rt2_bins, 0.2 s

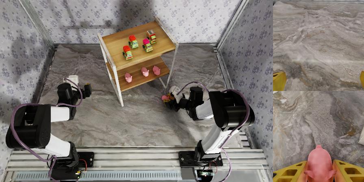R 318 -174 20, 53 71 -47, 80 -60 -1, 29. L 380 321 69, 89 3 -45, 4 -100 2, 93. Camera -112 -4 852, 50 0 -86, -1 -100 -1

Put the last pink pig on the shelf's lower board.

0 128 128 128 128 127 128 195 128 128 128 128 128 128 0
